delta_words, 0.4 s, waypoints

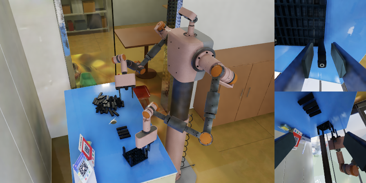R -76 912 1265, 9 70 -70, 99 -14 -1, 78. L 55 1077 930, 1 100 -1, 81 0 59, 29. Camera 1141, 0 56 83, 100 0 0

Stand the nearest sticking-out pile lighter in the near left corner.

R left 1 up 1 tipaway 0 L left 1 up 16 near 1 tipaway 0 open 41
